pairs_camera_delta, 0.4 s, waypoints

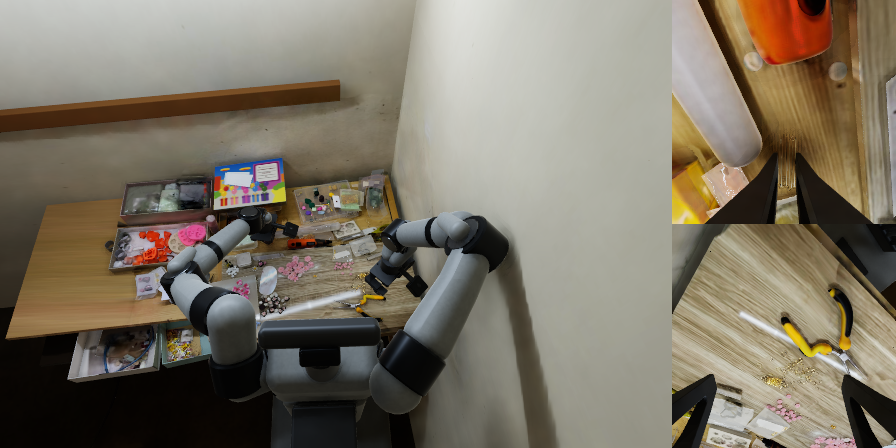R 146 161 1166, 1 56 83, -69 61 -40, 89. L -228 56 1381, 0 54 84, -17 83 -53, 12. Camera 1191, 0 -54 -84

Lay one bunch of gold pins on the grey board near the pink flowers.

L: position x=+8 y=-22 z=-43 rotation rx=+0.6 ry=-0.3 rz=-0.4 grip=-3
